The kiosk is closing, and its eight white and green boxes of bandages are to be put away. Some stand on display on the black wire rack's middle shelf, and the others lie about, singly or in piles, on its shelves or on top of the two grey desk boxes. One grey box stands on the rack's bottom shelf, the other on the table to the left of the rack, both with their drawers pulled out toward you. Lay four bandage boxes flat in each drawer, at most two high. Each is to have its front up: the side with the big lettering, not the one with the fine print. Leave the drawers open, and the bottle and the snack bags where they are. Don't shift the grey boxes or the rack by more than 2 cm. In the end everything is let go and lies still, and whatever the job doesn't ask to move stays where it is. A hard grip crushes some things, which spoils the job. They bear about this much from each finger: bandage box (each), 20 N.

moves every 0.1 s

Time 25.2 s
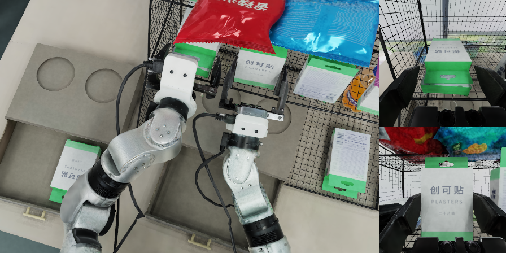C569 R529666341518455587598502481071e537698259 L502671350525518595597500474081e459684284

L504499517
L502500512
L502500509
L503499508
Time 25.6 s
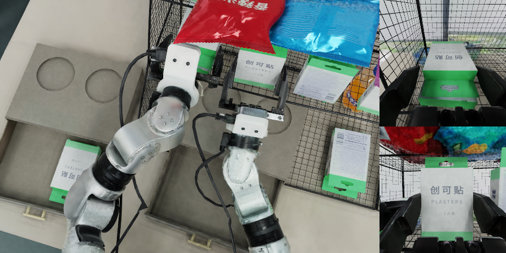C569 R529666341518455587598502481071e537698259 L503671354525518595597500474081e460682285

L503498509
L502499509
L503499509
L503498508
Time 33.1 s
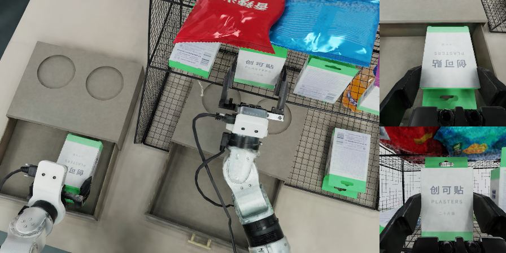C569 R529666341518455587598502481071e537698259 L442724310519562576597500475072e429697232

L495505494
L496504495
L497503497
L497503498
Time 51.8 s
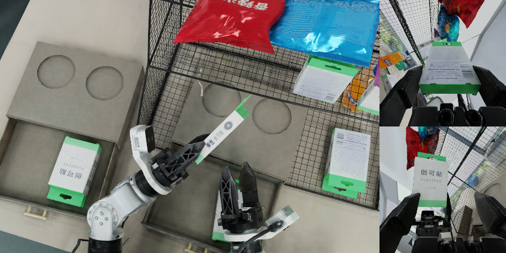C569 R518684303487466593543583536081e560697248 L508676311576452544474416452071e462714253

R498481506511503510500 L503503492497505495500
R500488505508504508500 L503502495499503498500
R500491503506503507500e487513495 L503502495499503498500
R499491503505503506500e488513493 L503502496
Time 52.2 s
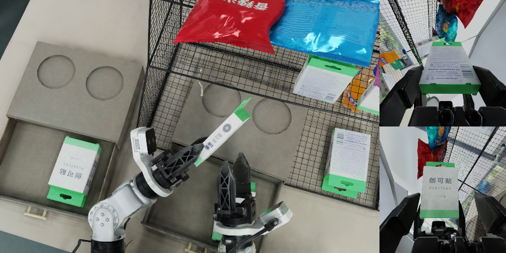C569 R517679305495456590535583543081e555701249 L508676310575450543471416453071e464714252

R499491503505502505500 L504502496
R498490503505502504500 L504502496e508501497
R497493503504501505500 L503501497e509501498
R499495502503501504500 L502501498
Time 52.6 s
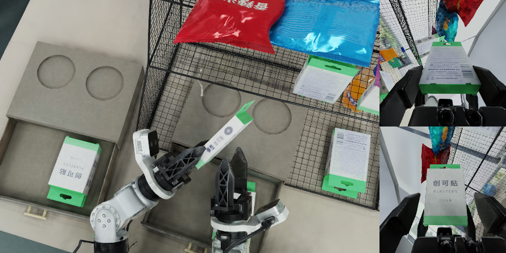C569 R516676306499452587532583546081e551703248 L508676309576450542469416455071e466715252

R500497501e496504496
Re498504495
hold
R498498499
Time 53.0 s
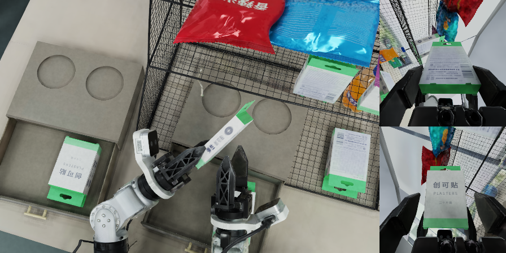C569 R517676306500451587532583546081e550704247 L509676309576450542469416455071e466714252

R498499499
R498499499
hold
hold
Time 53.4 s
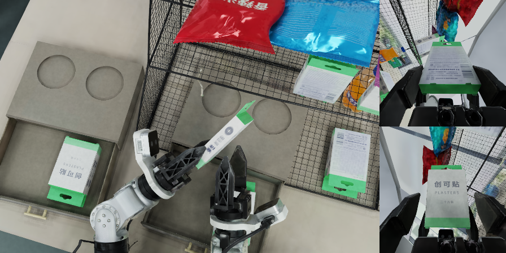C569 R516676306500450587531583547081e550704248 L509676309576450542469416455071e467714252

hold
hold
R501497506500499499500
R502494511499498499500
R502492515499498499500
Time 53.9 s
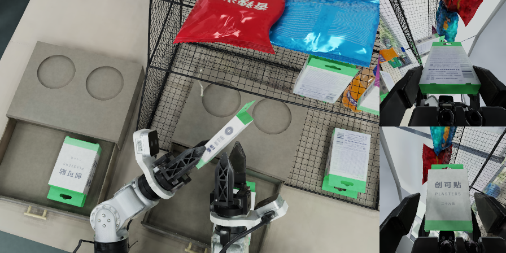C569 R516675307498451587530582548081e551703249 L509676309576450542469416455071e467714252

R502494513499498499500
R502493515
R503491517
R503492513
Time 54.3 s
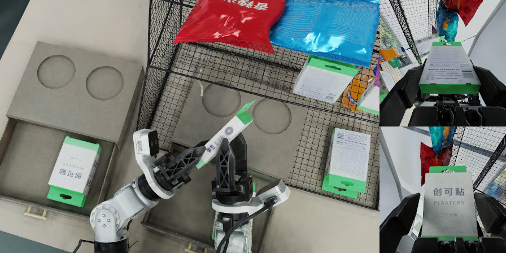C569 R516672313496451587530583548081e552700252 L509676309576450542469416455071e467714252

R503497508
R503499503500501500495
R502498502500501500495
R502498502501501500490
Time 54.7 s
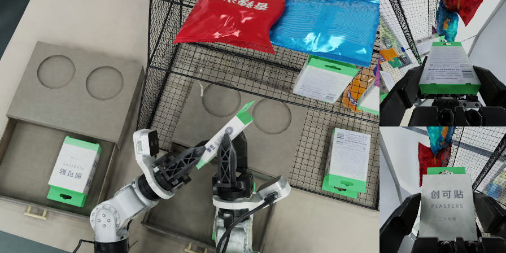C569 R516672314496452588530583547076e552700252 L509676309576450542469416455071e467714252

R502498502501501500490
R502498501501501499490
R501498501500501500490
R501498500500501500495
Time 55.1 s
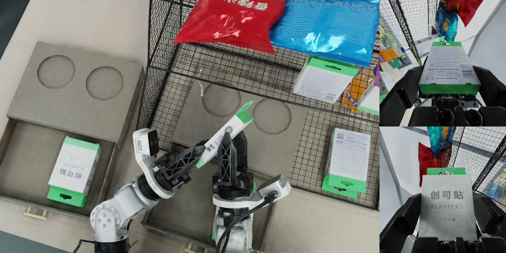C569 R516672314496452587530583547071e551700253 L509676310575449542469416455071e467714252

R502499500500501500495
R502500500500500500495
R501500500500500500505
hold
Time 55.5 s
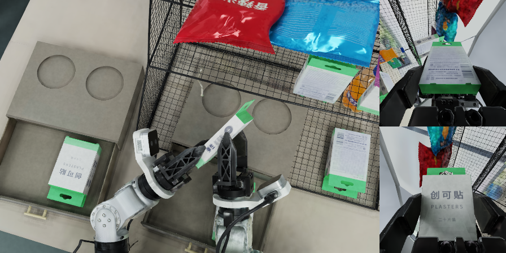C569 R516672314496452587530583547071e552699253 L509676310575449542469416455071e467714252

hold
hold
L500501500500499501514
L500501500500499501511
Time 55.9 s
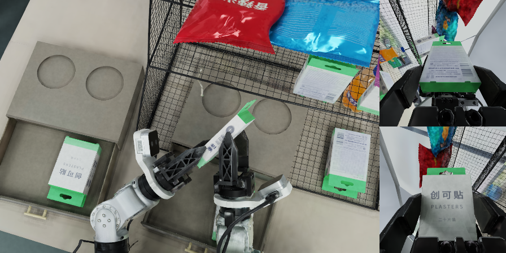C569 R517671314497451587531583547071e552699253 L509676309576450542470416455077e467714252

L499500501500499500507
R497500500
R497500500
R497500500
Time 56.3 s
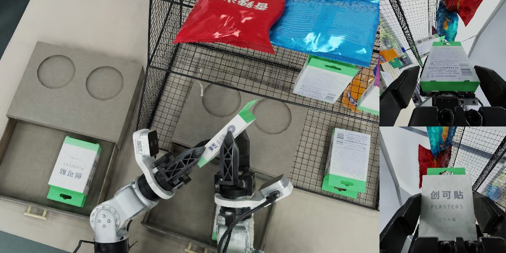C569 R517671314497452587531583547072e552699253 L509676309576450542470416454081e466715252

L499500500
L499501499
L493504496
L488508493
L484509491
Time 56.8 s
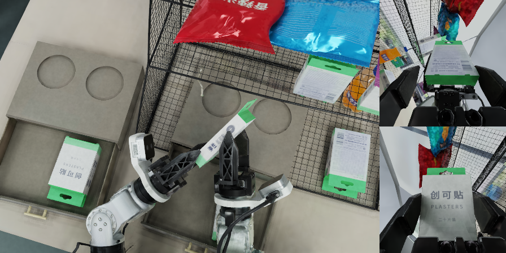C569 R517671314497452587531583547072e552699253 L506679308576451543471416455081e465715250

L483507490
L480509490501500500500
L477510489501500501500e491501489
R498504500498500497500 L474511493503496508500e488500491
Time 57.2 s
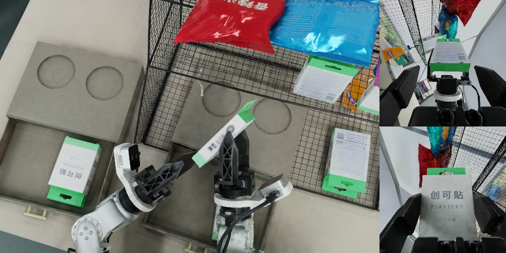C569 R517672314496452588531583547072e552699253 L499683305576452543472415455081e460715246

R496507500496499495500 L473512496506492514500
R493512500492497489500 L476513500507490518500
R491515500489497485500 L479511504507489518500
R489518500487497483500 L482509506506489519500
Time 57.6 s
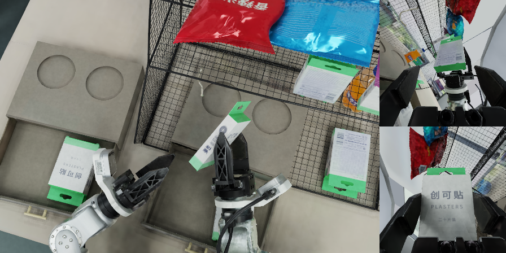C569 R514676315488463592541583539072e555697252 L491687305580465549495415447081e455715243

R487519500487497483500 L482508507506488519500
R488521499487498483500 L482508507506488519500
R489521499487498482500 L482508508506488519500
R490521498487499482500 L483508509507488520500
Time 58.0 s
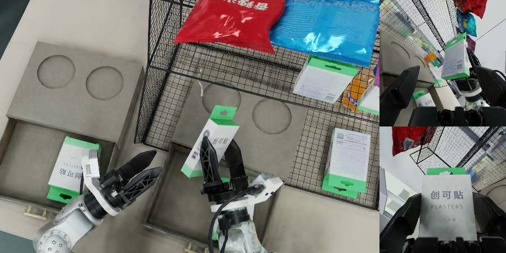C569 R510683314479481596557577527072e559693254 L486690307580479557521421442081e450713242

R490520498487499482500 L483508509507488520500
R490521498487499482500 L482507509506488520500
R491521498487500482500 L482506509506488519500
R492522498486500482500 L482506510506487520500
